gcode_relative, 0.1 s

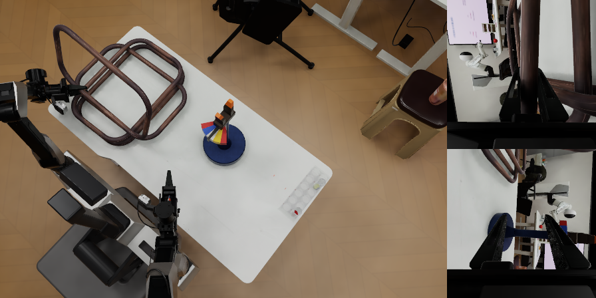R 227 -128 201, 70 67 -25, 30 5 95, 51. L 296 423 114, 75 -59 -29, -29 10 -95, 19. Camera 120 -469 1435, 24 19 -95, 62 -78 0

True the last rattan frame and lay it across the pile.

T1 G91 G1 X0.0 Y0.0 Z0.0 A0.0 B0.0 C0.0 S51.7
T2 G91 G1 X-0.4 Y-0.2 Z-0.1 A0.0 B0.0 C0.0 S0.0
